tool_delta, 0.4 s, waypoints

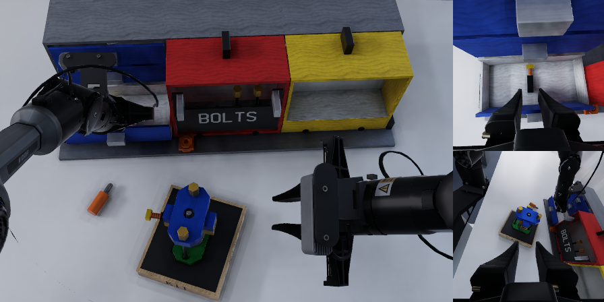R 70 546 217, -71 67 22, 1 -31 95, 27. L -196 697 453, -1 87 49, 100 1 0, 25. Camera 755, 0 88 48, 100 0 0

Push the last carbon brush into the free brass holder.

R500500500500500500499 L502501520500501500499
